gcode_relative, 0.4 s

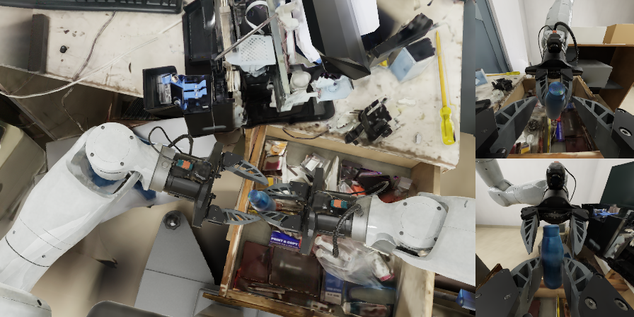R 262 -33 99, 0 94 -34, 100 -1 0, 25. L 262 -17 120, 0 -96 -29, -100 1 0, 58. Camera 113 -19 786, 30 8 -95, 24 -97 0

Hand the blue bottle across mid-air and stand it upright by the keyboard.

T1 G91 G1 X0.0 Y0.0 Z0.0 A0.0 B0.0 C0.0 S13.9
T2 G91 G1 X-2.3 Y-1.5 Z-0.1 A0.0 B0.0 C0.5 S0.6
